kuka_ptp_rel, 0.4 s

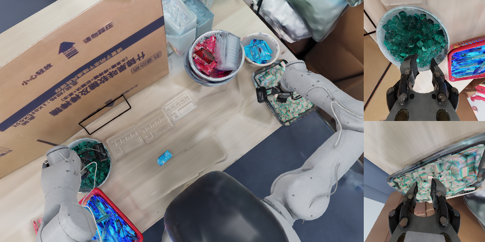R joints 18 -6 -47 -74 -49 -50 25, 278 -608 68, -2 -1 -100, 85 -52 -1, 32. L joints -23 -80 78 -61 24 -44 5, 508 272 123, 0 0 -100, -99 17 0, 29. Camera 191 10 1306, 20 -15 -97, -59 -80 0

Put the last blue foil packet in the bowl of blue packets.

R: PTP_REL {A1 2.41, A2 1.58, A3 1.28, A4 -11.78, A5 5.41, A6 2.95, A7 11.91}
R: GRIP(32.8)
L: GRIP(28.6)
